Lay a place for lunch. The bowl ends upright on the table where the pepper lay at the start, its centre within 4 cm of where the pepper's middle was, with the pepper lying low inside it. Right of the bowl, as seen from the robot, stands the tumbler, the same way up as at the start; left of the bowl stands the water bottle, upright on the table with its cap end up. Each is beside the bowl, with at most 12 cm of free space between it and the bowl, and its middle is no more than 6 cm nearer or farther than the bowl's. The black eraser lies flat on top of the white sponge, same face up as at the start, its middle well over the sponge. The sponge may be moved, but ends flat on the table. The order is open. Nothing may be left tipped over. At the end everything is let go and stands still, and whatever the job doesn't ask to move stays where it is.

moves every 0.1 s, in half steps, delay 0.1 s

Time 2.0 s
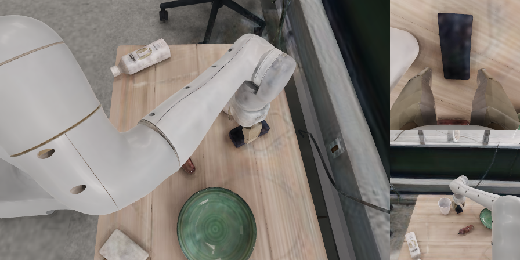C563 R537668335500600503546502411093e461561286

R502506500
hold
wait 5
R500512500
R500524500
R498538500
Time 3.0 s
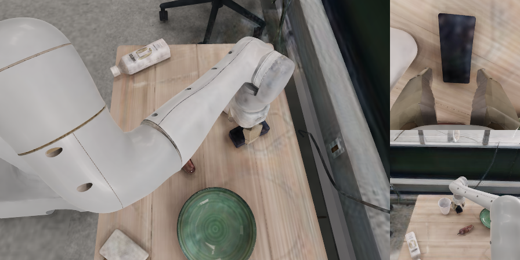C563 R537670335500600502547502412093e462563286

R498544500
R496536500500502502486
R496524500500502502486
R500510500500500500460
R502502500500500500460
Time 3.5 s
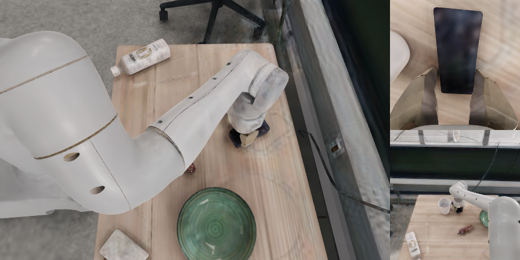C563 R537678335500600502547502412067e464566287

R500500500500500500460
R500500500500500500460
R500500500500500500460
R500500500500500500460
R498484500
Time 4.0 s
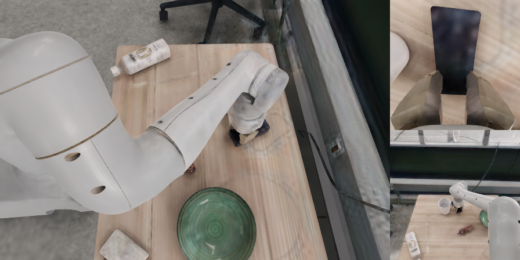C563 R537678335500600502547502412052e464566287

R498466500
R500454500
R500454502
R500470502
R500488502
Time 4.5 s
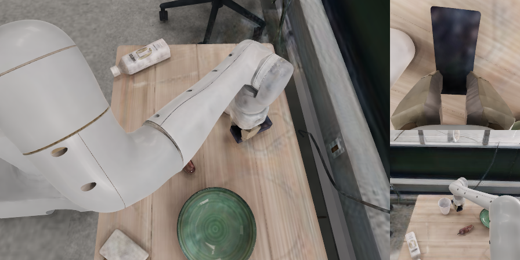C563 R537670335500600502547501412052e462562286

hold
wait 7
R489492489500508500490
R479484481500514500490
R454476456500522500490
R433472438500530500490
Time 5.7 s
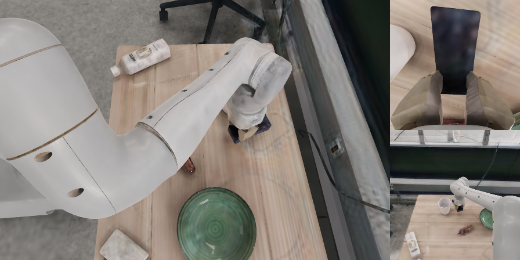C563 R531667332500600502538502408052e457558281

R420472420500530498490
R414476415500526498490
R410480411500524500490
R410482411500526500490
R408482413500530500490
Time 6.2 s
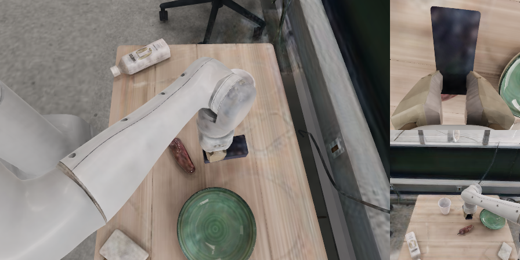C563 R509662311500600502514502401052e437548265

R408482413500532500490
R410482413500532498490
R410484413498532498490
R408484411498532500490
R408484413500532500490
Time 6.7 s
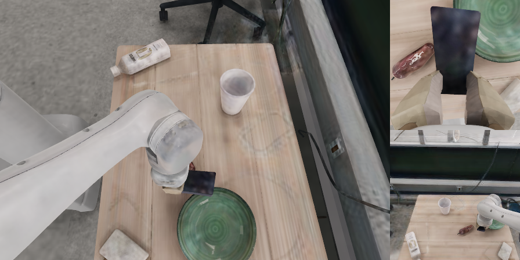C563 R485658290501600502484502401052e412538253

R408486413500532500490
R406486413500530500490
R406496413500532498490
R408506413498536498490
R416526424500532500490
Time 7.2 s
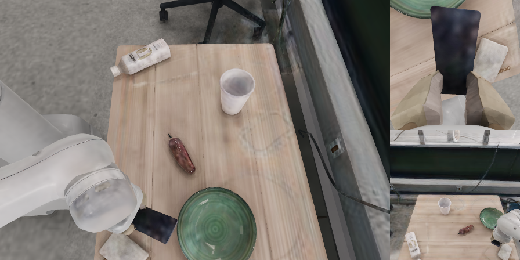C563 R461656268502600501457502410052e388532248

R425544432500530500490
R445560449500520502490
R462568468500510502490
R481558487
R488546493
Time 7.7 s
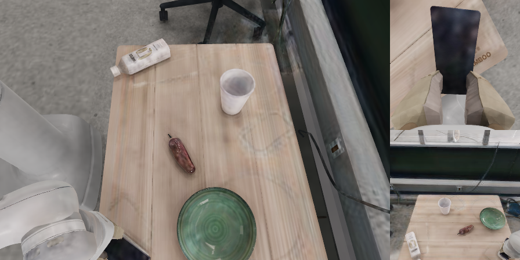C563 R449670258502600501443502418052e379535244

R498528498500500500531
R498518500500500500531
R500508500500500500525
R498506500500500502507
hold
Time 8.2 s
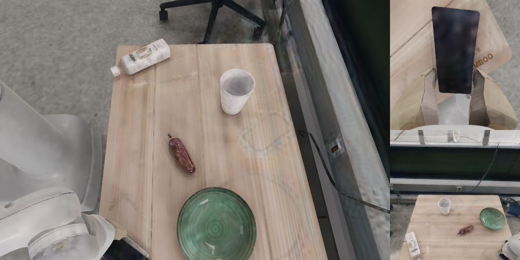C563 R449673258502600501443502418081e381537242

hold
hold
hold
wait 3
R502482502
R504466506
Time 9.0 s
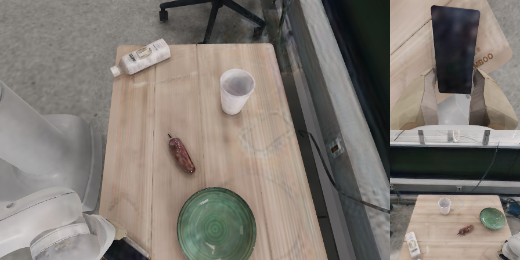C563 R448672258501600501443501418081e382536244

R525446529500508498500
R539436550500514498500
R562450579500514498500
R573468598500516498500
R576484612500514498500
